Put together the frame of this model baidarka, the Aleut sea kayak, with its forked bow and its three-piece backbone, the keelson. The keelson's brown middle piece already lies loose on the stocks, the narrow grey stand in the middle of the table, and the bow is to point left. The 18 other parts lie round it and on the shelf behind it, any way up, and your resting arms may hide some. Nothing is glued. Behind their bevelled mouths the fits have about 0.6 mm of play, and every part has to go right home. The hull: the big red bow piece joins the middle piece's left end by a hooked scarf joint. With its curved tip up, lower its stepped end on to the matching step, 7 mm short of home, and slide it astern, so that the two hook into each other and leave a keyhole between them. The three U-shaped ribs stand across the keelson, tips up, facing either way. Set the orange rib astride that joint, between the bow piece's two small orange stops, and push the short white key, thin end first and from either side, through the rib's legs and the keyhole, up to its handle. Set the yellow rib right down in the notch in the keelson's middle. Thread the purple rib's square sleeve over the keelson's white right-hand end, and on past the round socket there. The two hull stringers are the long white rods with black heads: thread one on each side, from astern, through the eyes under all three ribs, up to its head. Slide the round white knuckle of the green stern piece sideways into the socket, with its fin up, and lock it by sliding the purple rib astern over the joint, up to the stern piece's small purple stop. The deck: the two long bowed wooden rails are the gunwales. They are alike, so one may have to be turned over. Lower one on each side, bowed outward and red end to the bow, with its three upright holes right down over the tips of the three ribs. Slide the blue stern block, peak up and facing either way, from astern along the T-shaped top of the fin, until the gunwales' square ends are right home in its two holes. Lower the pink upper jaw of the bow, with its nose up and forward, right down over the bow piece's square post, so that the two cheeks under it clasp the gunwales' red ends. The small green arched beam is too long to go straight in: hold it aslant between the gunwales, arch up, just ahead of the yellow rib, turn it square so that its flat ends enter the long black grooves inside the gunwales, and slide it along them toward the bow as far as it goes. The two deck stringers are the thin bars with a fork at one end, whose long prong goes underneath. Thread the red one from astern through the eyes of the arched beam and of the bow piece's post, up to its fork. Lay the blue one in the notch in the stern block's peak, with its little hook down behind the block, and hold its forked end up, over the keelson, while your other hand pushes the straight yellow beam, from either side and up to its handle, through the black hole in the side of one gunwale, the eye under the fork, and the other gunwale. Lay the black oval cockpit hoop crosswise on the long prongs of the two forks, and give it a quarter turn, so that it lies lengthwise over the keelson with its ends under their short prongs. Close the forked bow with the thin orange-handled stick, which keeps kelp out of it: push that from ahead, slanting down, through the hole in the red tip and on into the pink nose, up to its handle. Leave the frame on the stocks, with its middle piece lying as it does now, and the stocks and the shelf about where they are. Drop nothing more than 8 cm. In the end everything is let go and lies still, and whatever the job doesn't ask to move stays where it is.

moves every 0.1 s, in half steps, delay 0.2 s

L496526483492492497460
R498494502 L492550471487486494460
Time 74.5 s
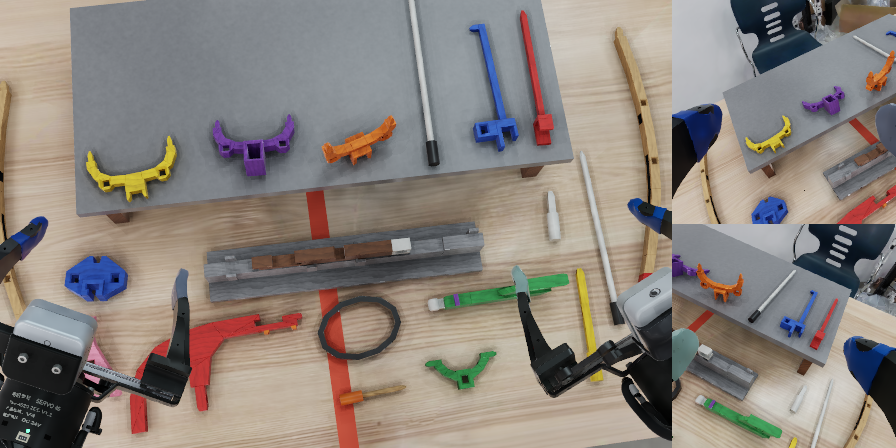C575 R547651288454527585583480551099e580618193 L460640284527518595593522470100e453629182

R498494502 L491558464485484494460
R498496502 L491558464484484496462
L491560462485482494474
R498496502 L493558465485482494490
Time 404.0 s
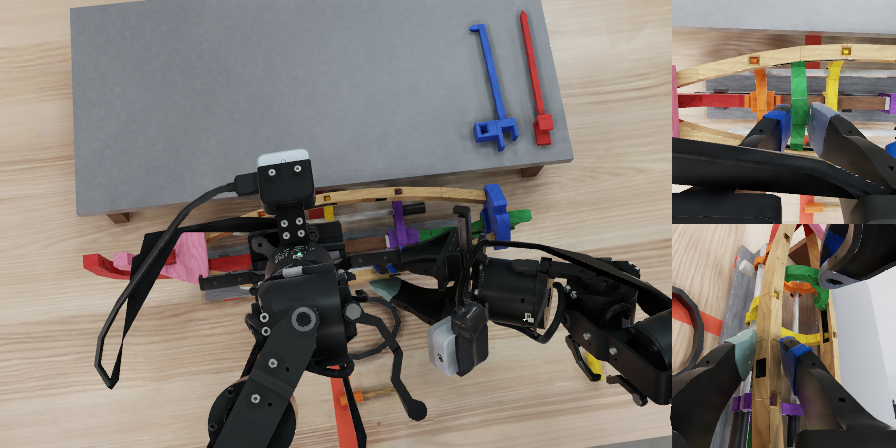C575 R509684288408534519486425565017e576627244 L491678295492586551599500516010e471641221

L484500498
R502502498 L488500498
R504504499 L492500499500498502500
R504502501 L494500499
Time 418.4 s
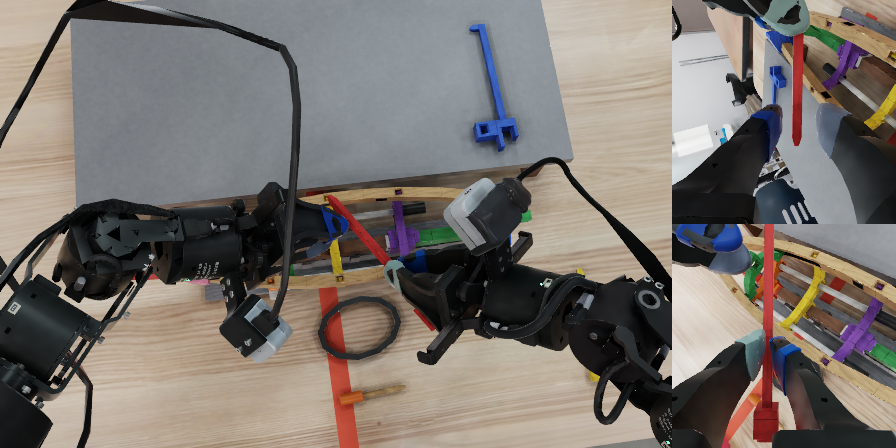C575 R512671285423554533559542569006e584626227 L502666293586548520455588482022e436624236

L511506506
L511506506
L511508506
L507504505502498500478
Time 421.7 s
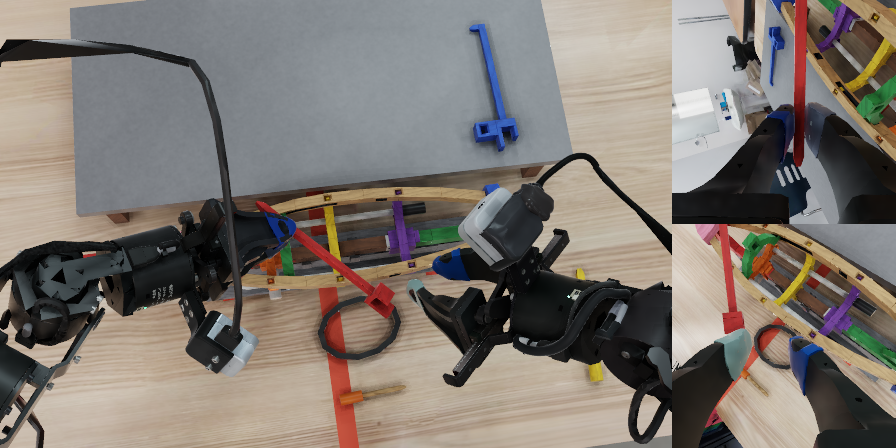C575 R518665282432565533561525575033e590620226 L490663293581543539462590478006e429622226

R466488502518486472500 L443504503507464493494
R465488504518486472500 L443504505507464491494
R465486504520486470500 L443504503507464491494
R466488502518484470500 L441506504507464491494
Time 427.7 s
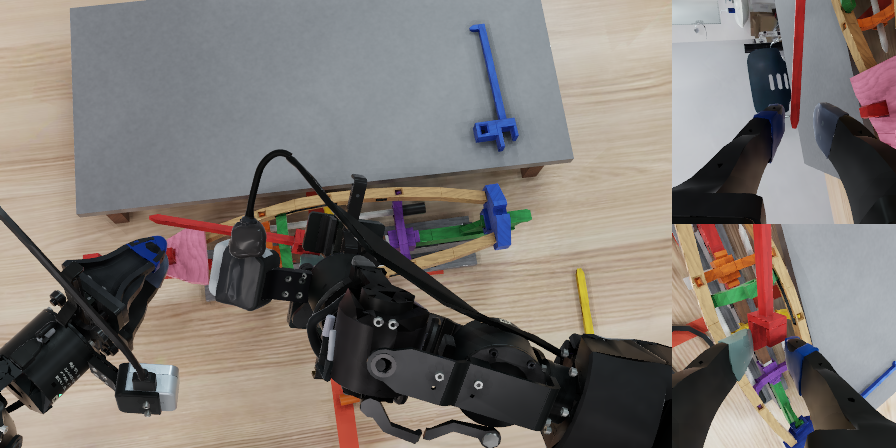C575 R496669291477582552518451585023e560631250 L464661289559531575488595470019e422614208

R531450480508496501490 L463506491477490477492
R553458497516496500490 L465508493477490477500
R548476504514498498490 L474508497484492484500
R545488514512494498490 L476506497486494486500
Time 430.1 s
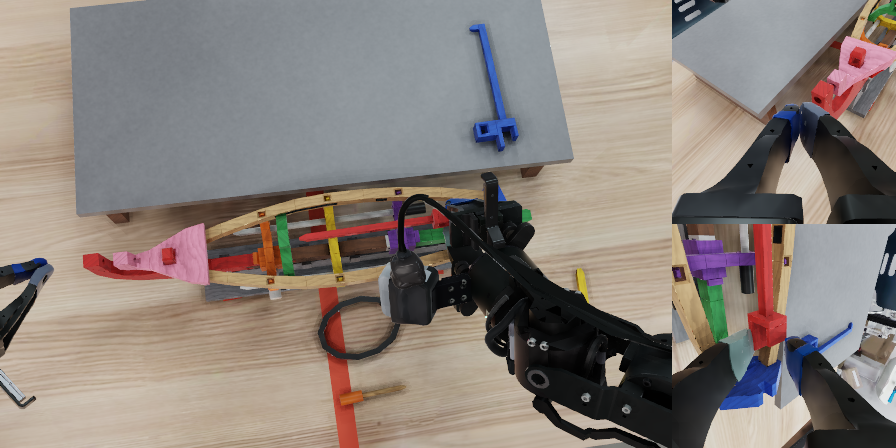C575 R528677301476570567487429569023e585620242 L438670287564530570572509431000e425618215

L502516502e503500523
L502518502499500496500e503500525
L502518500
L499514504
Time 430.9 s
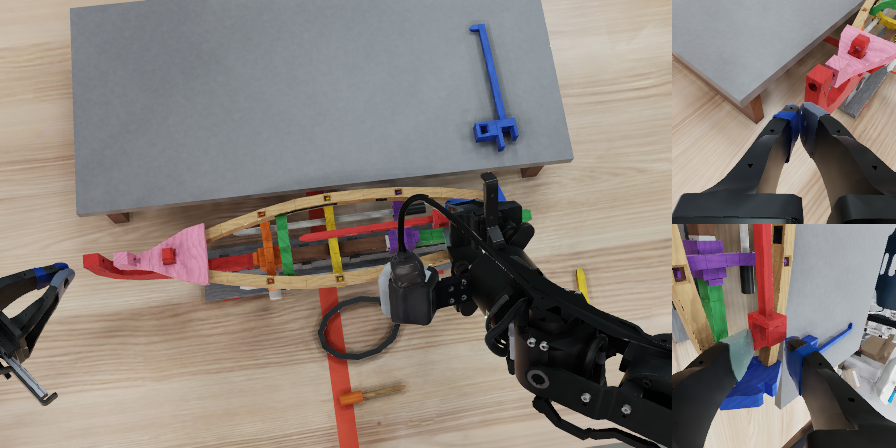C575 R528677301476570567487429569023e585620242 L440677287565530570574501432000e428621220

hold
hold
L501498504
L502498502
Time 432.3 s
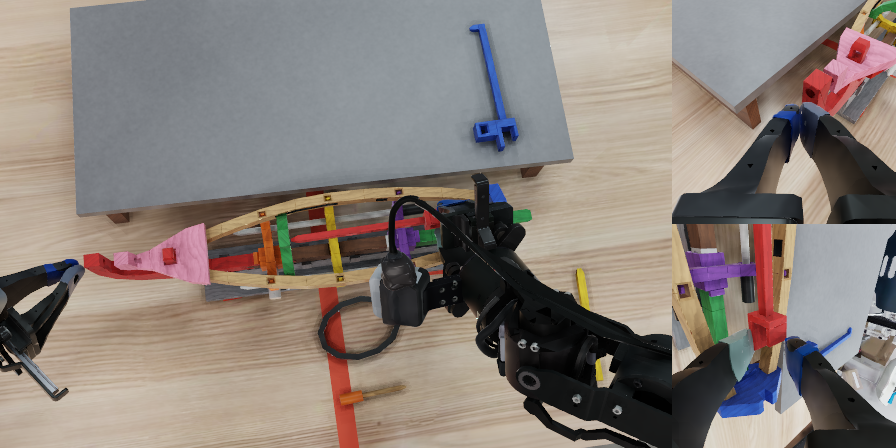C575 R526677301476570567487429569023e584621242 L442677288565529570574500432000e428622221

hold
R496500499
R488500498
R482500498
R484500498
R488500500
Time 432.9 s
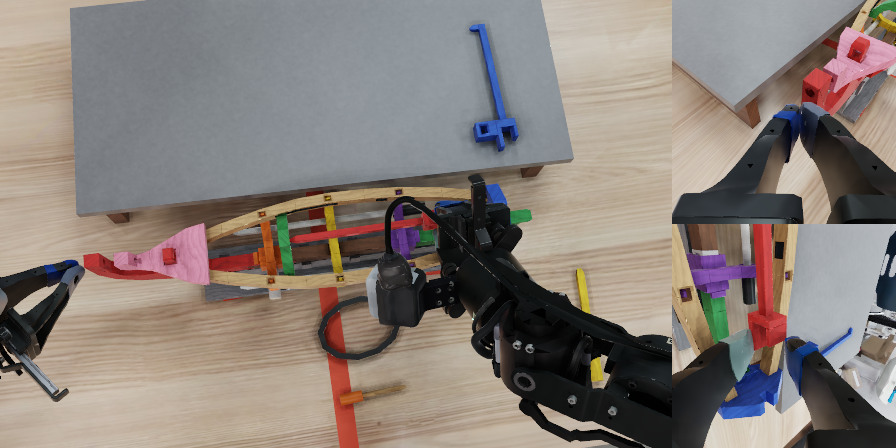C575 R525677300476570567487429569023e583622242 L442677288565529570574500432000e428622221

R486500500
R484500500
R488500498
R490500501
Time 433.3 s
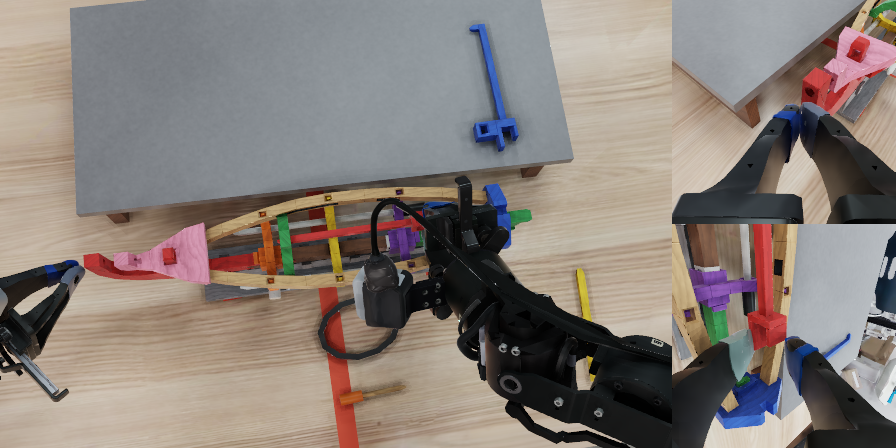C575 R523677300476570567487429569023e581623243 L442677288565529570574500432000e428622221

R488500500
R482500498
R488500500
R490500501
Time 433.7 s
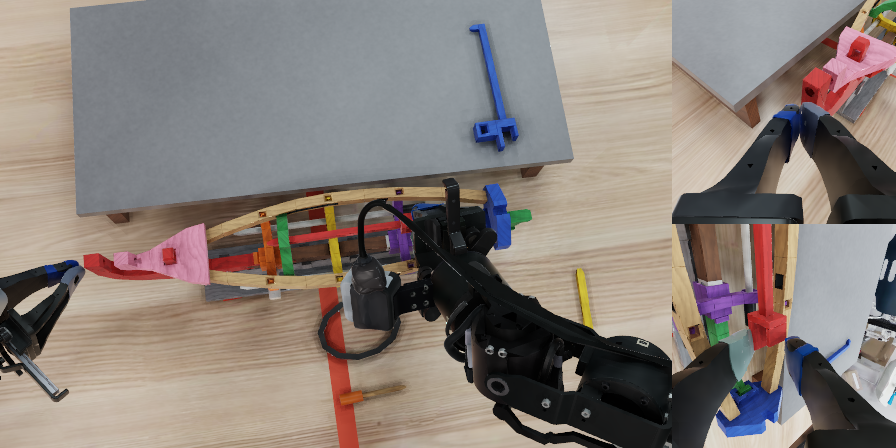C575 R520677299476570567487429569023e579625243 L442677288565529570574500432000e428622221

R488500500e489512492
R484500498e487514492
R490502497
R490502499
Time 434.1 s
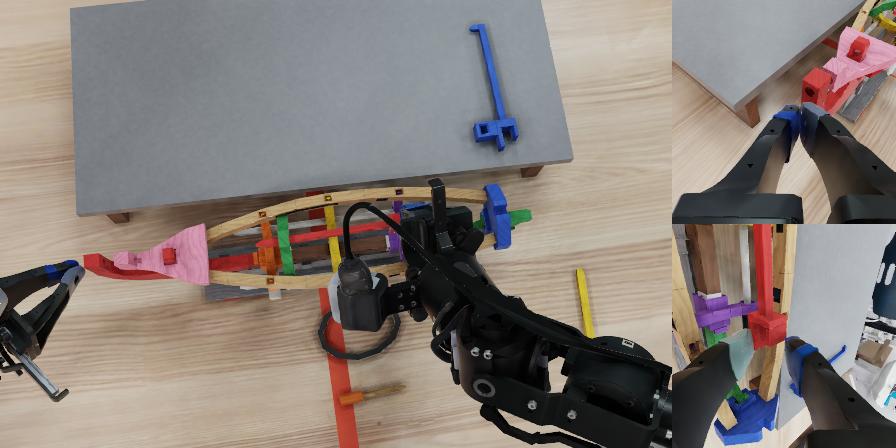C575 R518677300476570568486429569023e577626243 L442677288565529570574500432000e428622221

R488502498
R484502498500500502490
R490502499
R488500498
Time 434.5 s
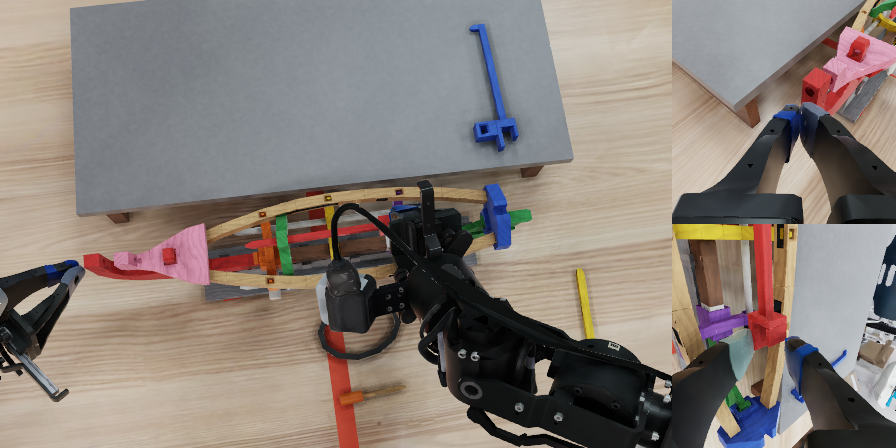C575 R515677299476570567487429569023e576628243 L442677288565529570574500432000e428622221

R486500498
R482500498
R488502498
R488502498
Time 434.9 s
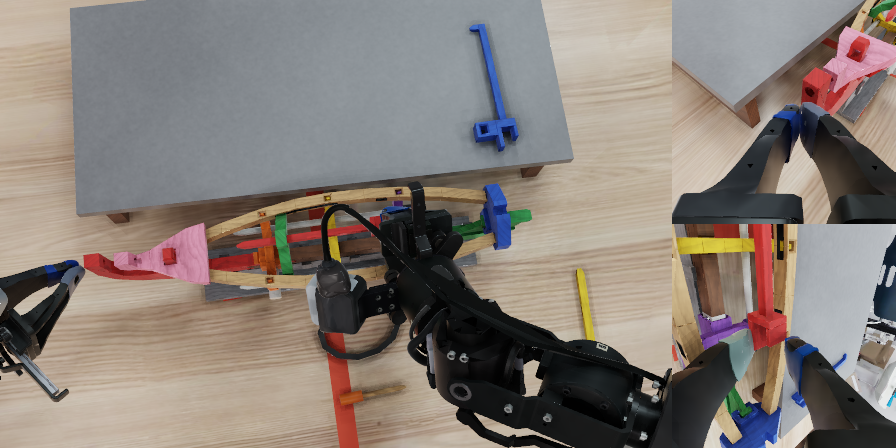C575 R513678299476570567487429569023e574629243 L442677288565529570574500432000e428622221

R488502498
R484500498500500502490
R488500498
R488500498
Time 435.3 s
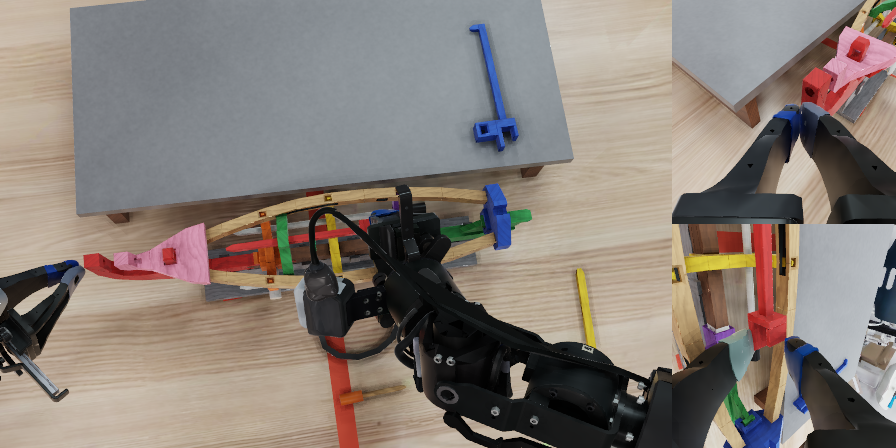C575 R511678298475570567488429569023e572630243 L442677288565529570574500432000e428622221

R486500500
R484500500
R488500500
R490500501
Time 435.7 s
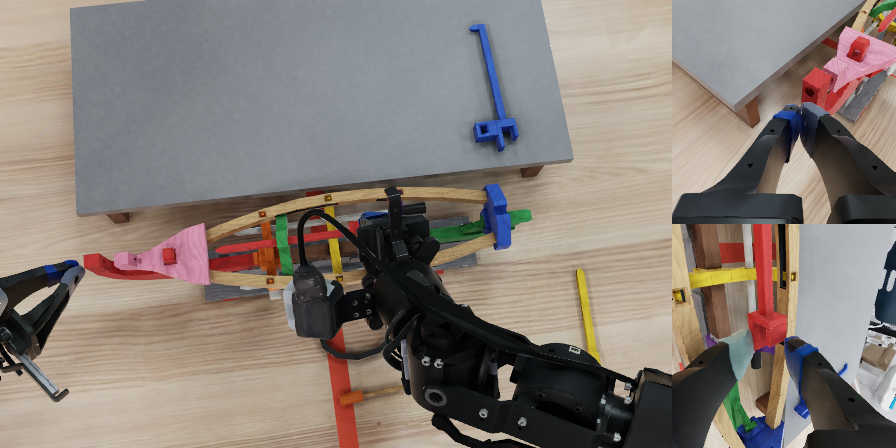C575 R508678298475570567488429569023e570630243 L442677288565529570574500432000e428622221

R488500500
R484500498
R488500498e489508492
R488500500e489508492
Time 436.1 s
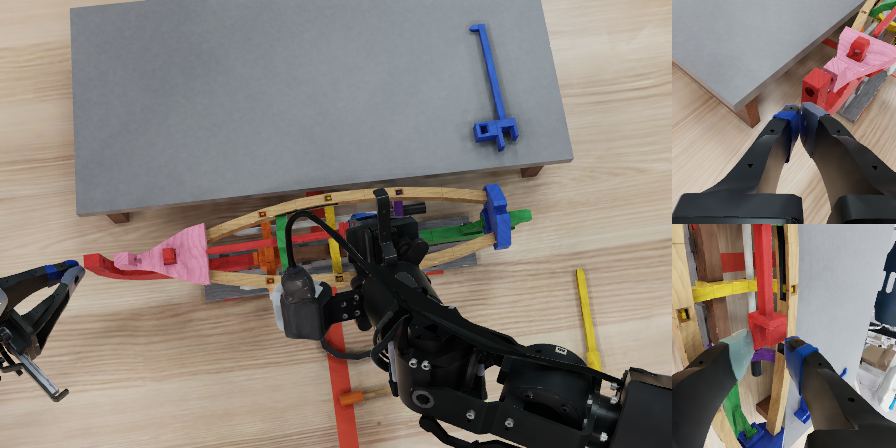C575 R506678297475570567488429569023e568631243 L442677288565529570574500432000e428622221

R488502498500502502490
R484502496
R487504494
R486502496
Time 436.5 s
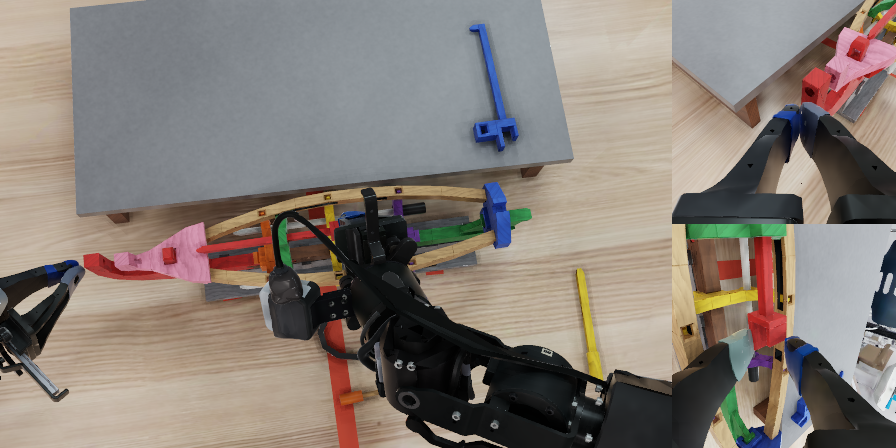C575 R504678298475569568488428569023e566633243 L442677288565529570574500432000e428622221

R486502496
R482502496
R486502496
R492500499
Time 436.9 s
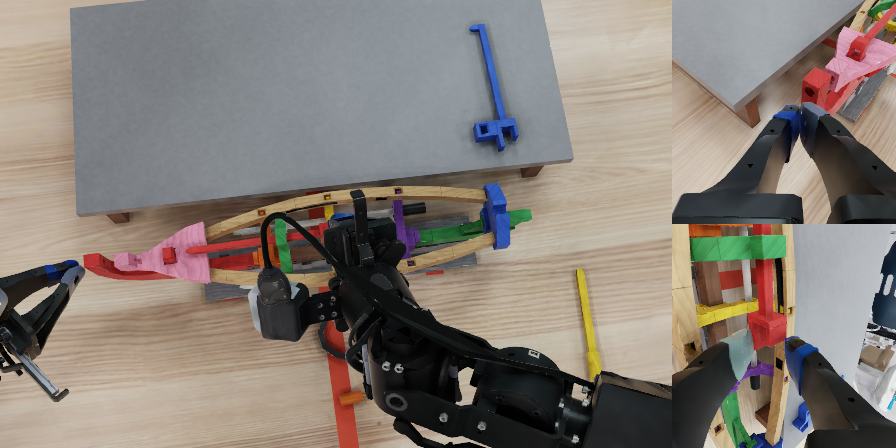C575 R501678297475569568489428569023e564633243 L442677288565529570574500432000e428622221

R498500500
hold
hold
R494500499
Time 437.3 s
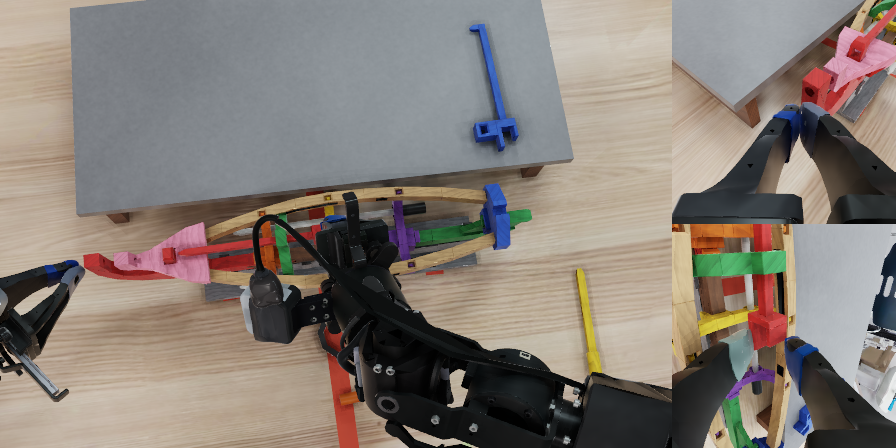C575 R500678297475569568489428569023e563634243 L442677288565529570574500432000e428622221

R488500498
R484500498
R486500500
R486500500
R488500500
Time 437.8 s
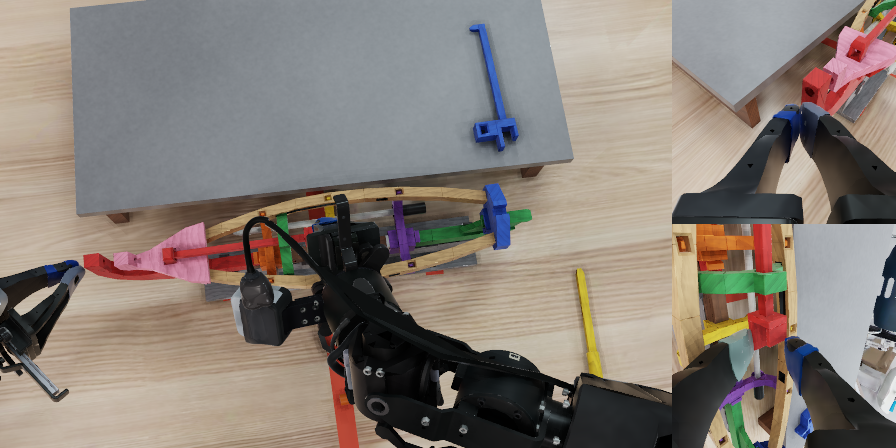C575 R498678296475569567489429569023e561634243 L442677288565529570574500432000e428622221

R484500498
R480500497
R478500495497496504490
R490498499
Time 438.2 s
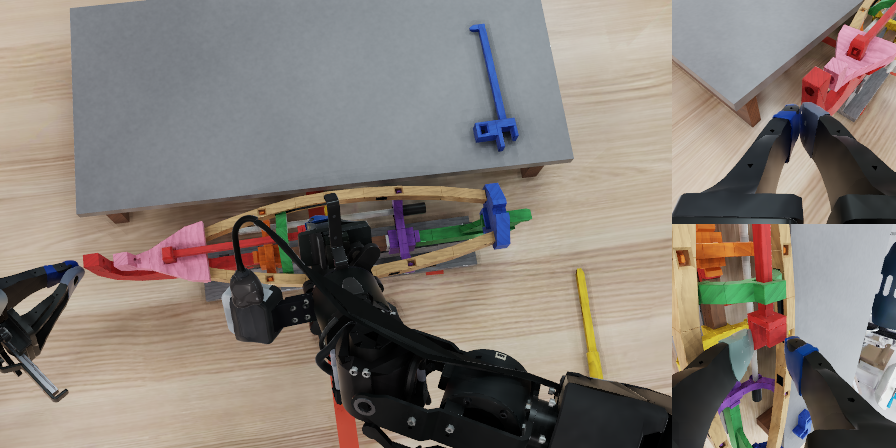C575 R496678297476569568489428569023e559635243 L442677288565530570574500432000e428622221

R492496499
R492496499
R494498499
R496498501
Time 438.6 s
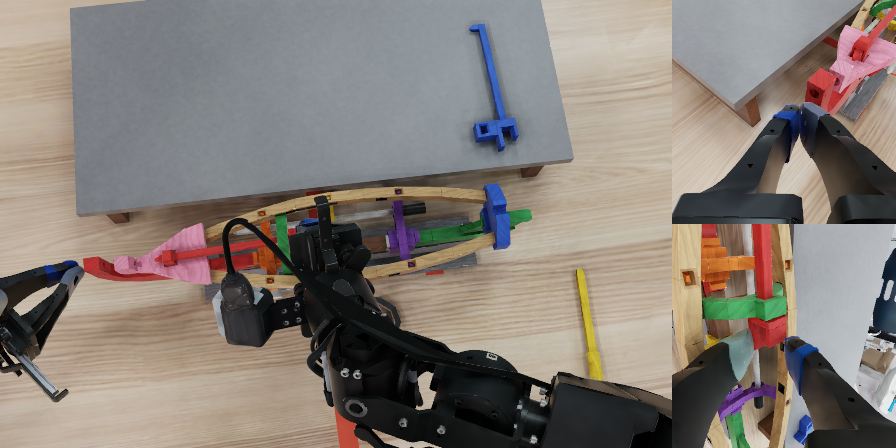C575 R495679296475570567489429569023e558635243 L442677288565530570574500432000e428622221

R496498501
R496498501
R496498499
R496498499
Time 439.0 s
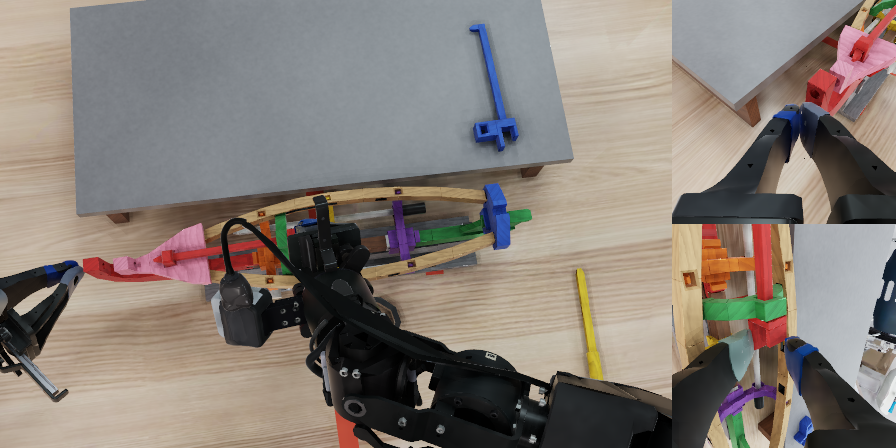C575 R494679296475570567488429570023e558635243 L442677288565530570574500432000e428622221

hold
R498498500500500502514
R498498500500500502513
R500500500500500500509
R506502503
R504500503
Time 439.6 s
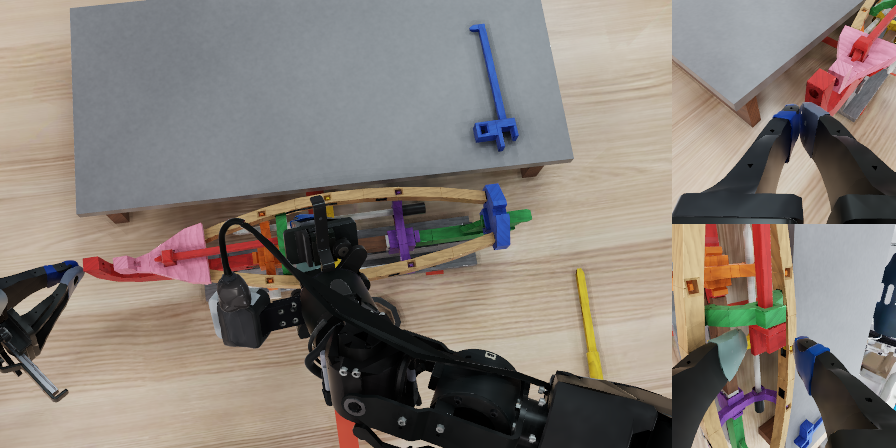C575 R493678296473570567489429570034e558635243 L442677288565530570574500432000e428622220

R504500503
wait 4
R509474481 L494474499
R515448464 L486450498
R520456468495510507500 L512440498498494500500
R526476485489522511500 L547448498496490501500
R528488500489522509500 L561460494498494500500
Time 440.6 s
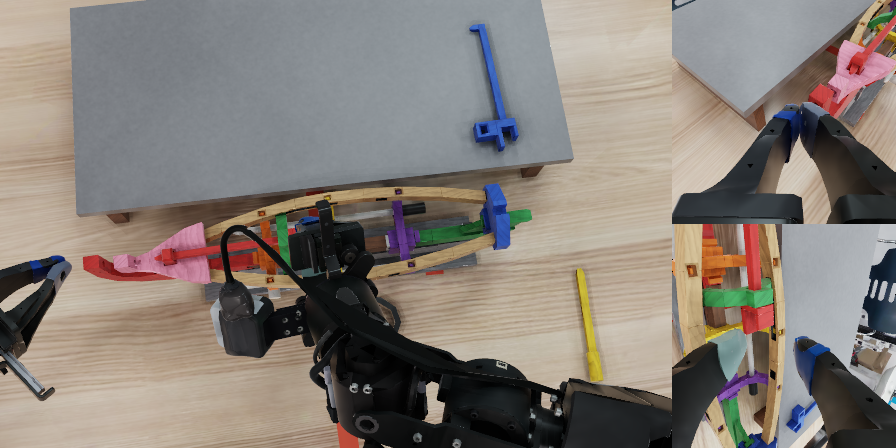C575 R495672293474569568490429569034e560635243 L440671288563530572575500434000e425618217

R525494507491522511521 L565470496498494500500e483468480
R530502514489524511521 L565478498496488503500e488474486
R532506516489524509512 L571480495496492501500
R532506518489524509500 L573480495496490499500
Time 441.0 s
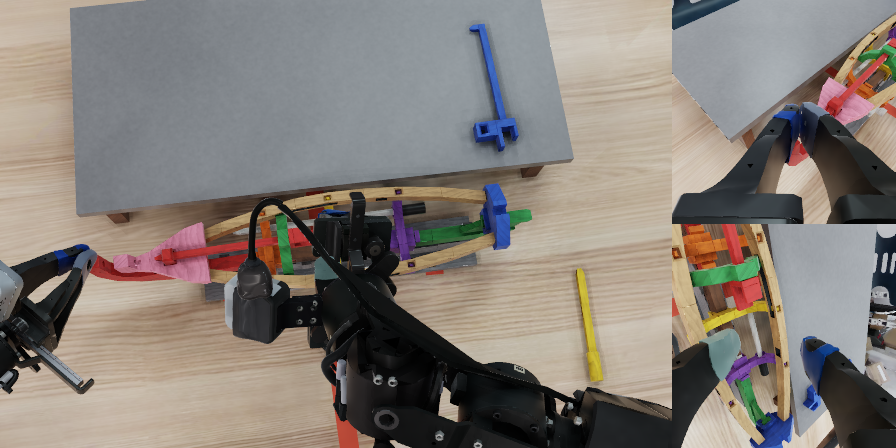C575 R500669293479572566506433574049e561635240 L450664289556533576581500441000e421612209

R532508516489524511500 L570478501496486501500
R532508516489524511500 L566476501498490500500
R534510517489524509500 L568476501498490500500
R536510519487526508500 L570480501496486501500
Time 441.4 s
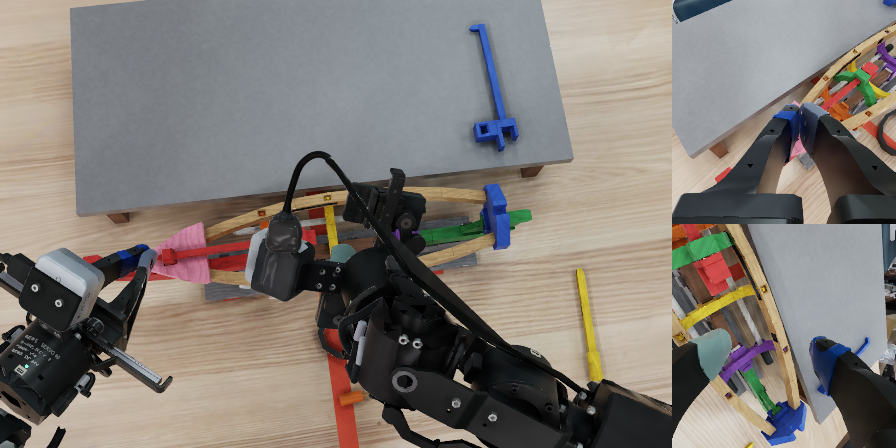C575 R505669297483575564523440576055e561635240 L464661288549537579585500447000e420611208

R532510516487524508500 L571478499498488500500
R532508518489524509500 L569480497498488500500
R530508518489524511500 L570478501496486501500
R528506518489524509500e489506492 L568476501496488497500
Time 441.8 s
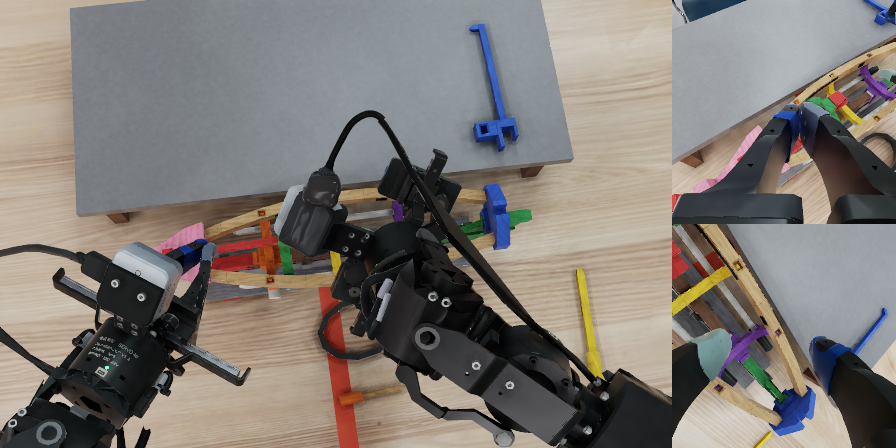C575 R511670301488579560539448576055e561635239 L476658289540539583590501456000e423616208

R534506521487528510500e486504496 L540480503
R537508523484532516500 L512492504
R545510528484536516500 L497498504e507508493
R544508530484536514500 L497498504e507508491
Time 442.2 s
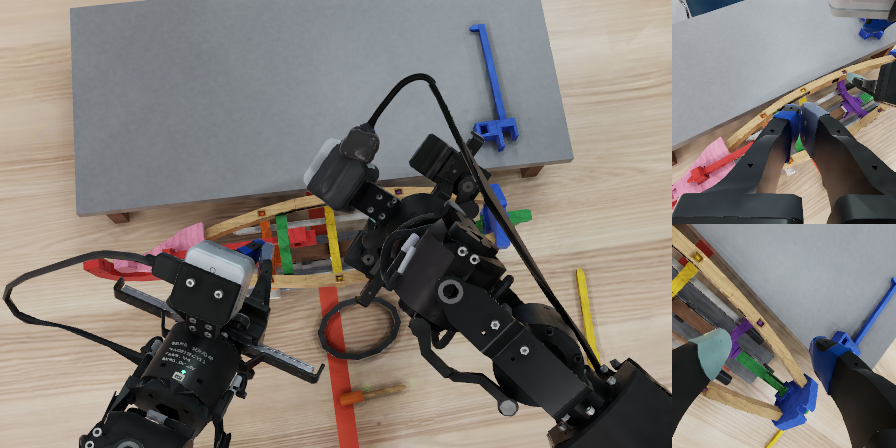C575 R517671305492583556556458571055e560636240 L487655288535541584592499462000e429623210

R542504532484534514500
R542504532484534516500
R542504532486536516500
R542506530486536514500
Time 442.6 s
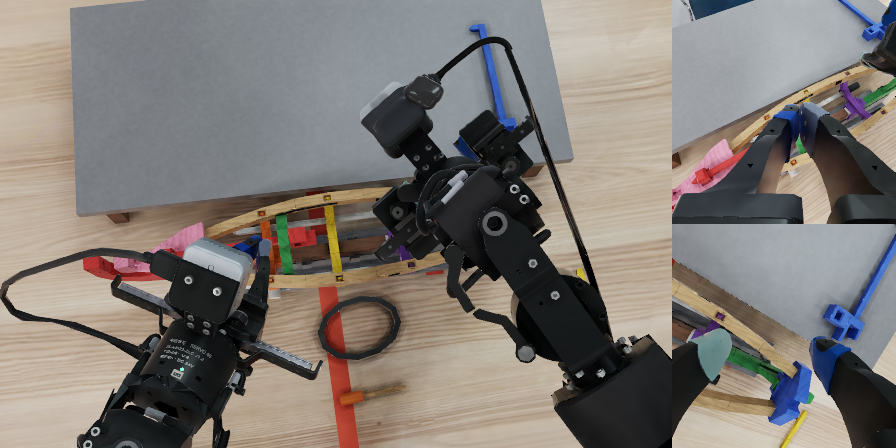C575 R525673310495588547576473559055e558635242 L486655289535541584593500462000e429624209

R541506528484536516500
R539506529484534516500
R526504519489522509500
R520504515491518509500
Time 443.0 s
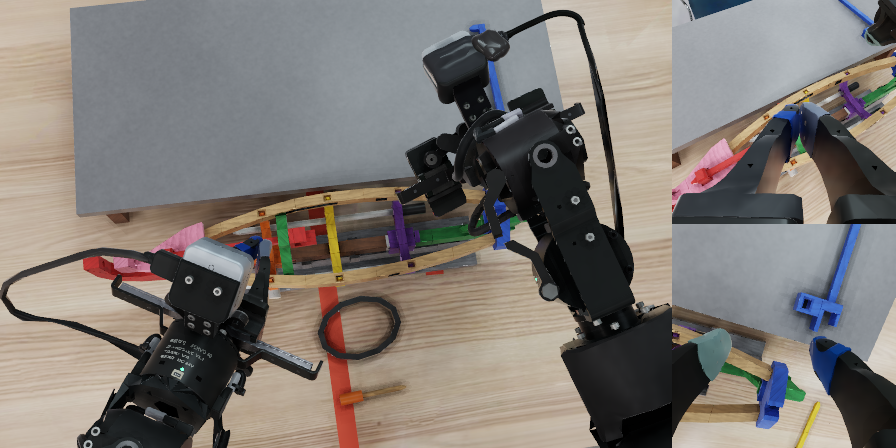C575 R533673316495592540590487541055e556634246 L486655289535541584593500462000e429624209

R519506513489520511500 Le507506491
R524504515491522509500 Le507506491
R515502510493514505500
R509508507495508505500
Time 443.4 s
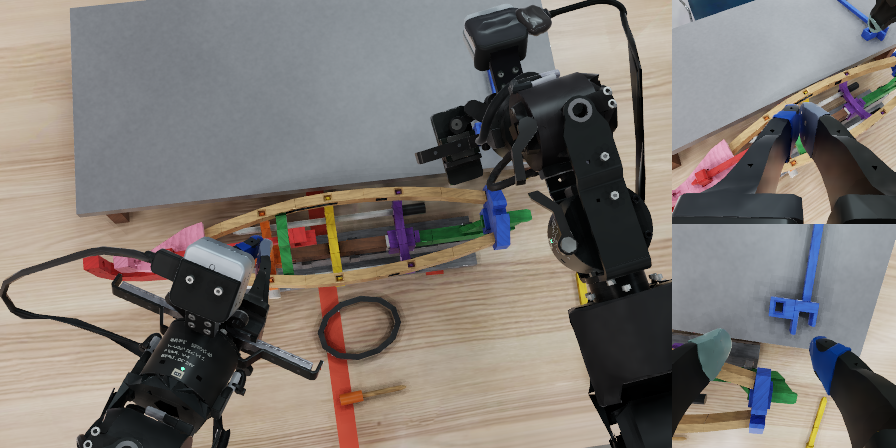C575 R537674319495594534596495528055e555632250 L486654289535541584592500462000e430624209

R505512505495506505500
R507514507496508503500
R505512507496508503500
R505512507496508503500
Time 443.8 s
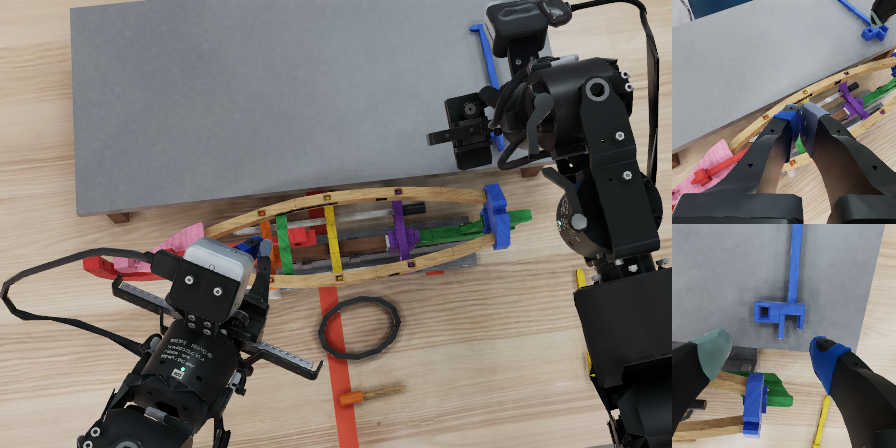C575 R539675321495595531598499521055e555631252 L486654289535541584593500462000e430625208

R507512507497506504500e507492509
R503508504e507494507
R506504501
hold
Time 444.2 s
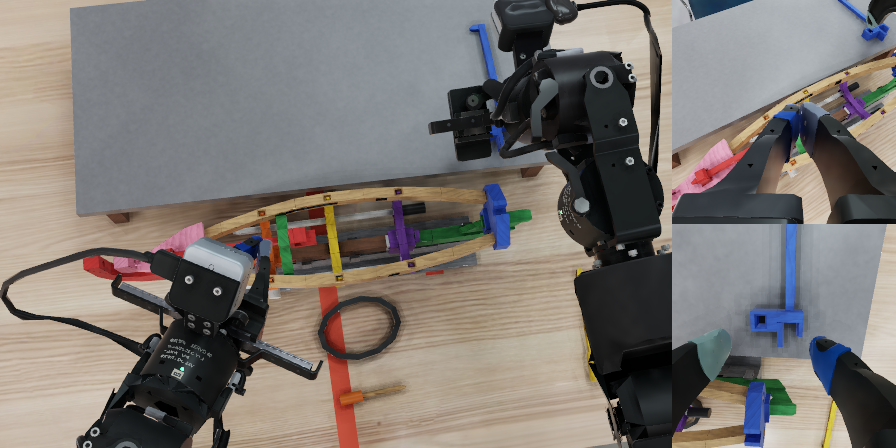C575 R540677322493595530599502517055e555630254 L486655289535541584593500462000e430625208

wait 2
R501514504
R503524506
R502526502
R498518500
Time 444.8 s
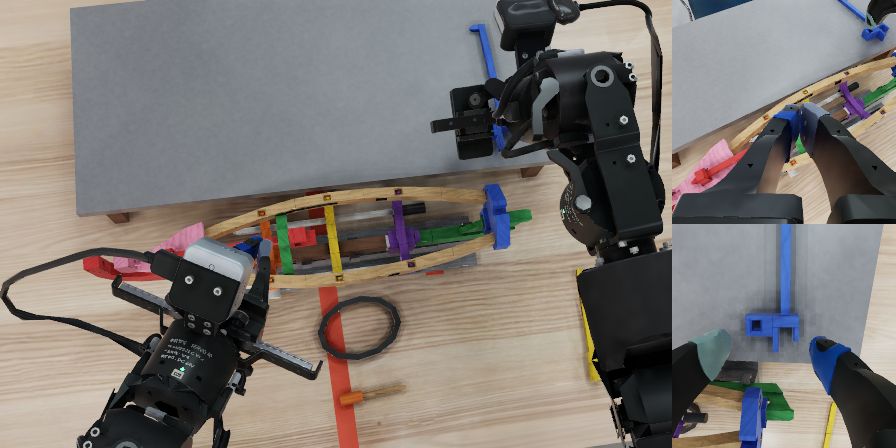C575 R541679323493595530599502516055e555629255 L486655289535541584593500462000e430625208

R496514501
R496514503
R496516501
R496518499
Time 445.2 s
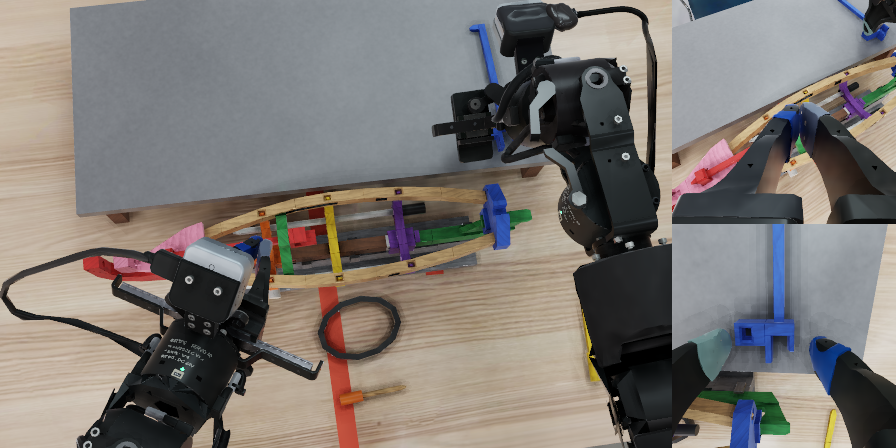C575 R541682323494595530599502516055e555629255 L486655289535541584593500462000e430625208

R496518499
R498510500
R496504499500500500474
R496500499500500500474
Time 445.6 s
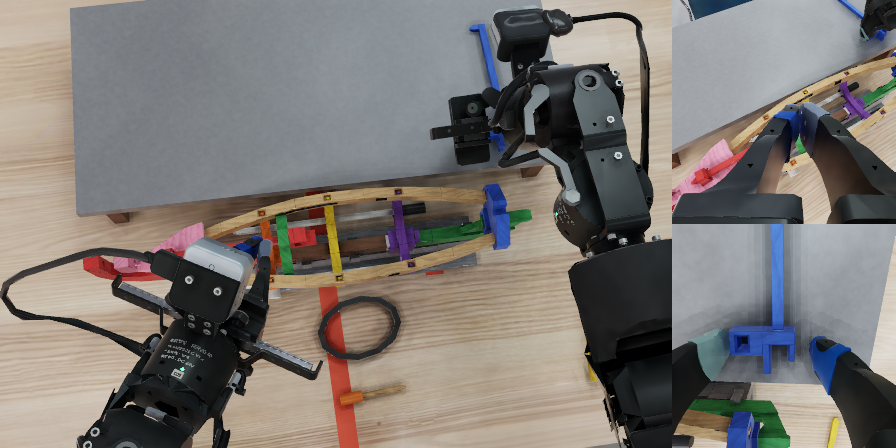C575 R541685324494595530599502516055e554629256 L486655289535541584593500462000e430625208

R496502499500498500484
R496502499500498500489
R498502500500500500489
R496500499500500500489
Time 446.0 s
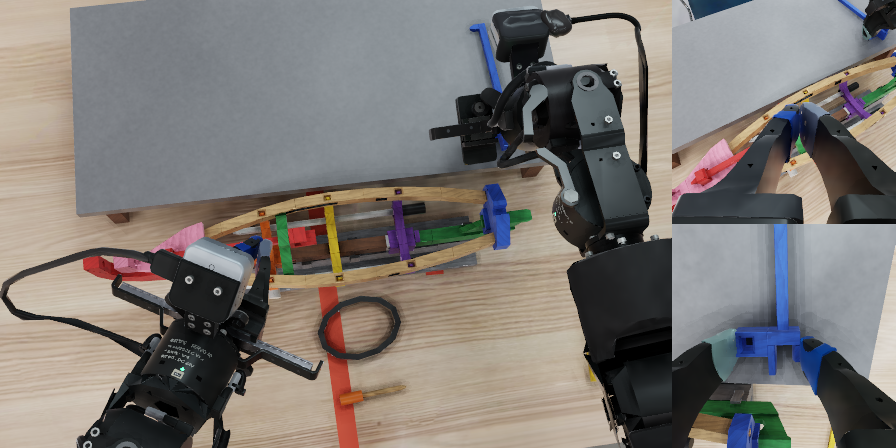C575 R541685324494595530599501516040e554629256 L486655289535541584593500462000e430625208

R498500500
R498500500
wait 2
R499472496
R499440496
R500448502
R502466500517494492490
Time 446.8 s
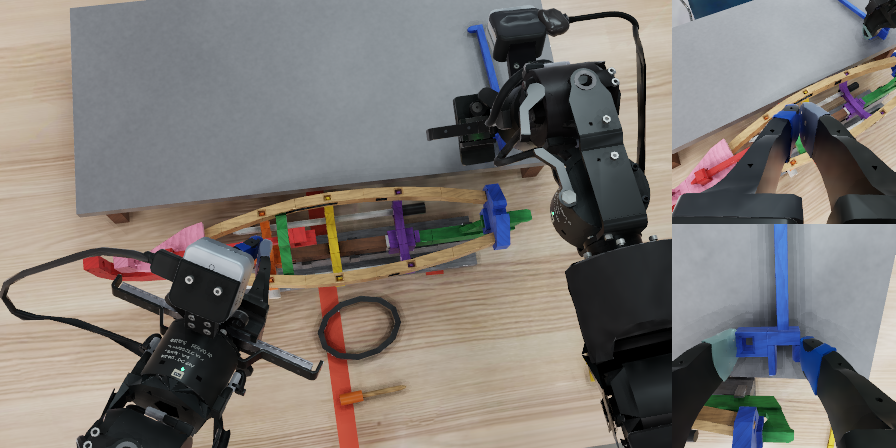C575 R540682323494596529599501516040e554629255 L486655289535541584593500462000e430625208

R499474492526488485490
R492476485530482484490
R488476484532482484490
R488478482533484482490
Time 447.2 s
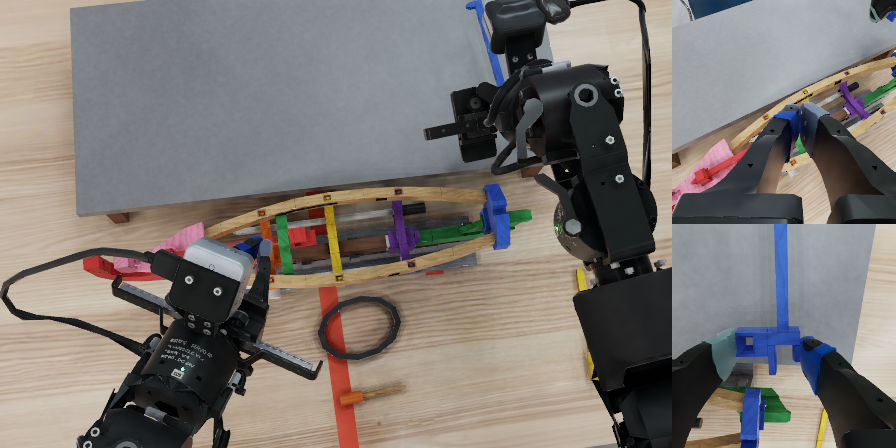C575 R539675323497591541597493522040e556631251 L486655289535541584593500462000e430625208

R484482482533484482490
R481484479532482484490
R481486477530480484490
R481488475528478486490 L499502492507514509520
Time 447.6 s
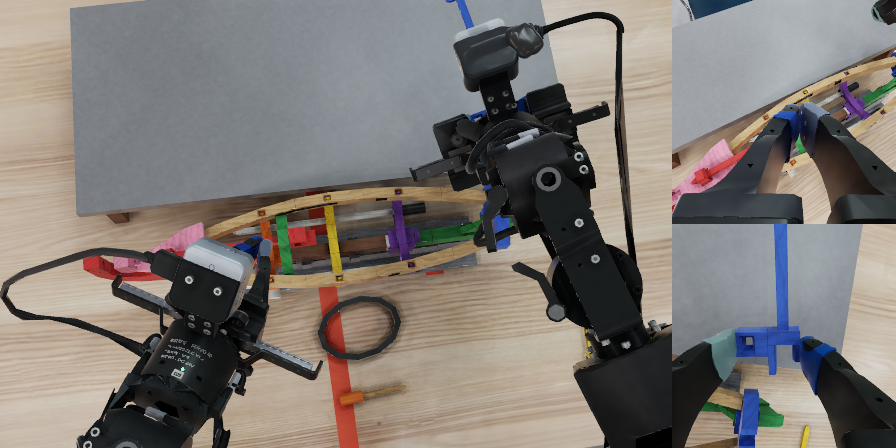C575 R536670321502579561593476529040e560635242 L486655289535541584593500462000e430624208

R481488477528478486490 L498502486514526518520
R483490478530478486490 L492506483515528522515e479474491
R479494475530478486490 L495506479513528522500e481476491
R481496473528478486490 L492504481514528520500
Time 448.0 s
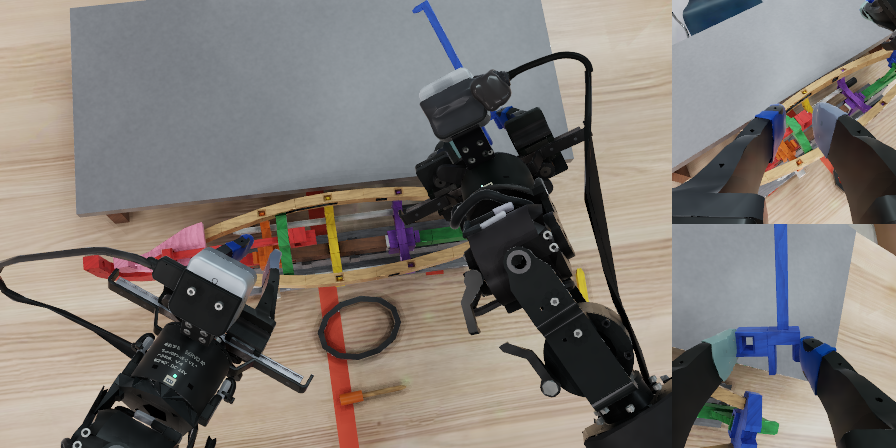C575 R532667318499564577584459535040e564636234 L487654287542538582587509452018e428622208

R479496473526476485490 L492504483516528520500
R481496475526474485490 L492504483515528522500
R479498475524474487490 L494504481513528522500
R481500473524474485490 L492502483516528520500
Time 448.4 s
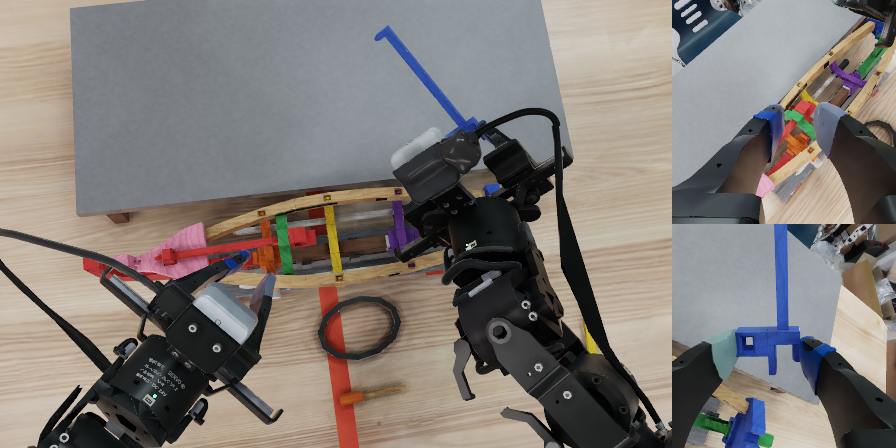C575 R528666314491547588574443537040e568636228 L486655283553537577573527437019e424617207

R481500473524472485490 L492502483516530520500
R481504473524472485490 L492502485516530520500
R483504476524474485490 L494500485516528520500
R481506475522474485490 L494502485516528520500
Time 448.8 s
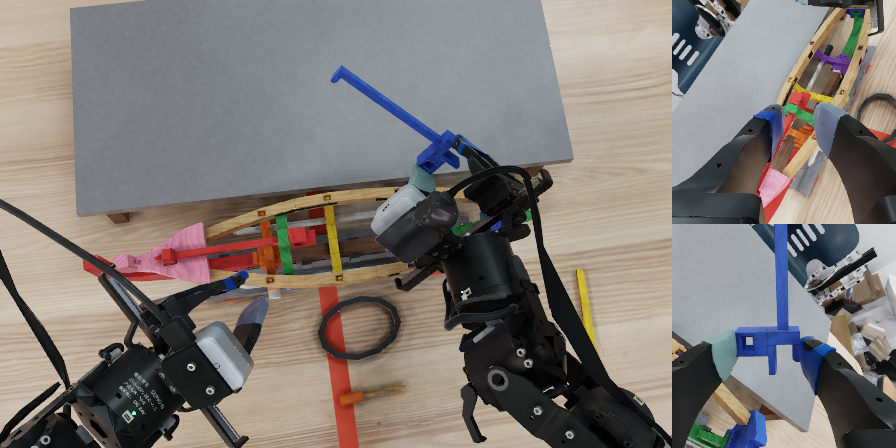C575 R523664310477531592560430538040e572634225 L485655279563537568554543427019e421612207

R481506475520472486490 L494502483516528520500
R483504476520470486490 L492502485515528522500
R485504476520470484490 L492502483516530520500
R483504478520470484490 L492500485517528520500
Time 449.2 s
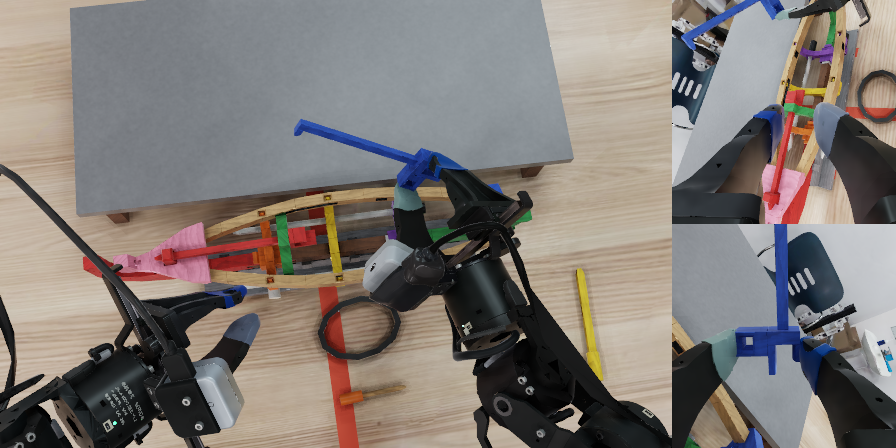C575 R518663306461518590546419536040e575632225 L484656275570540559531557424019e419608208

R481504477520470484490e504496497 L492502485516528520500
R482500482520470484490e504498499 L494500483516528520500
R486500484518472486490 L492500485516528520500
R483502480516468484490 L494500483516530520500
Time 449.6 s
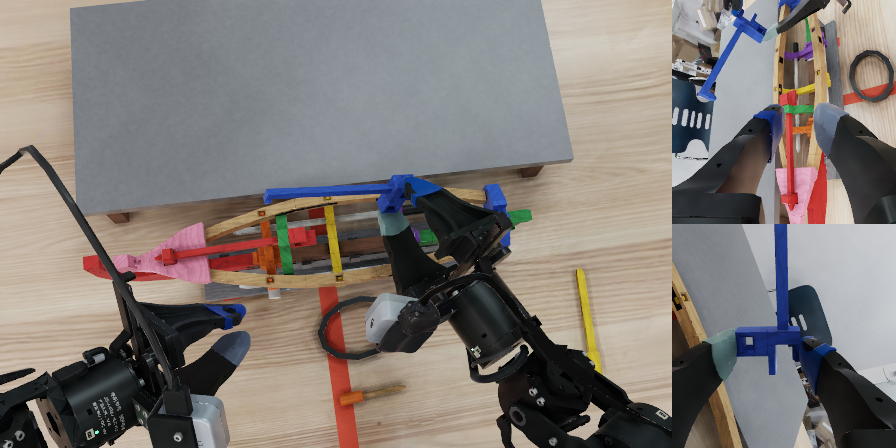C575 R513663302442510581529410532040e577631226 L483656272576544548506569427019e418605209

R482500482518468482490 L494500485516530520500
R482500482518468484490 L494500485516528520500
R483500480516468484490 L494500485516528520500
R482500482516468484490 L494500481516530520500
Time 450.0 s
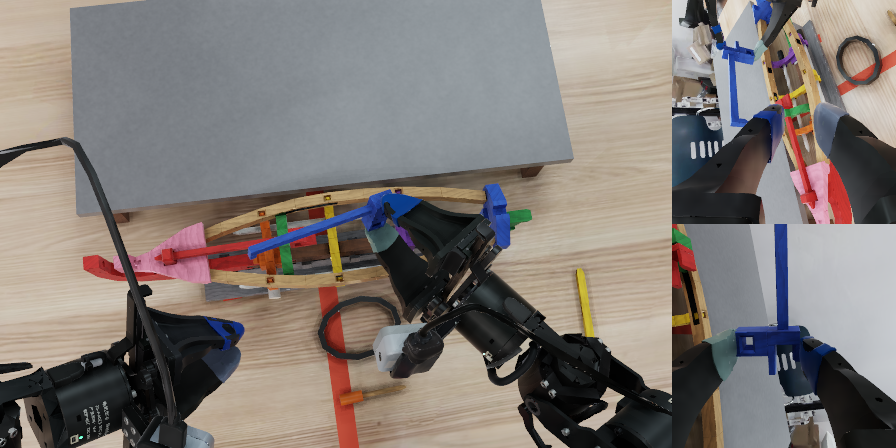C575 R509663297427508567514404526040e578630228 L482657268578551537481575437019e417603209

R480498481516468484490e500498514 L494498481516530518500
R480500481514466482490e500498514 L496498483516530518500
R484500484513468481490 L496498483516528520500
R484496486512468483490 L496498483516528520500
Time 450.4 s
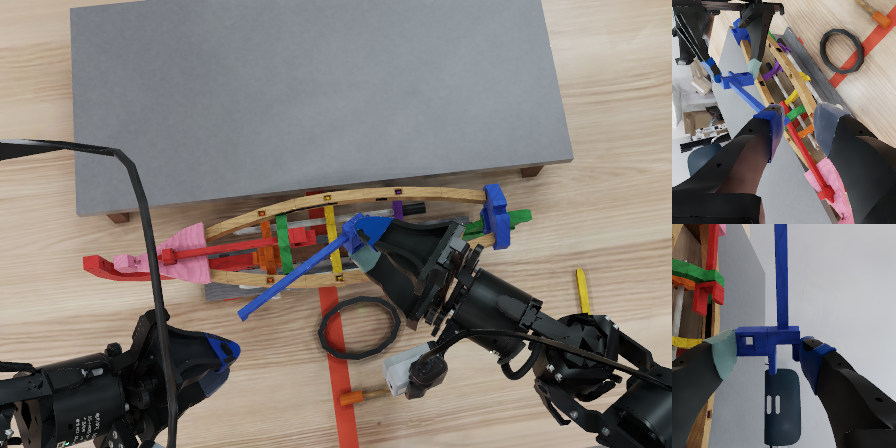C575 R503664292413511548497401517040e579629231 L481658265576559527458577451019e417601210

R482498484513468481490 L496498481516530520500
R480502481513466481490 L496500483516530518500
R480498481513466481490 L496500481516530518500
R482500484511468481490 L504508484512524516500
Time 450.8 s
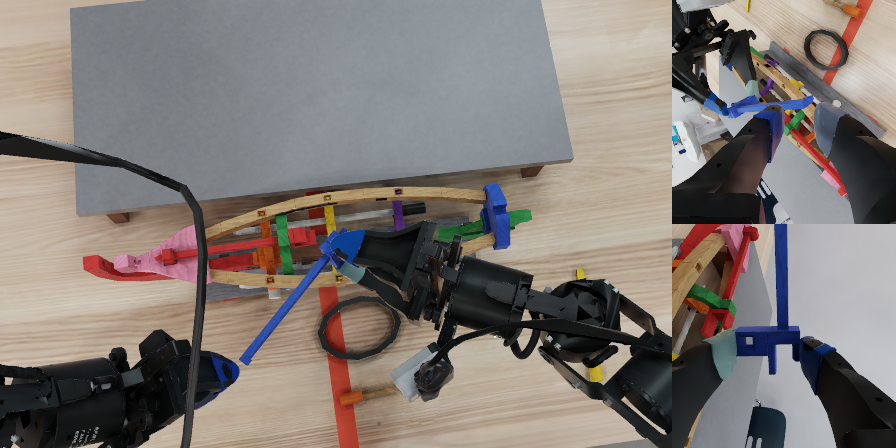C575 R499663288406518528483402506040e579627236 L480658261572567518439573470019e416600211

R480498481509468479490 L511514489510520513500
R478498481509468479490 L511510493505512507500
R477494479509466481490 L506500497
R477494479509466481490
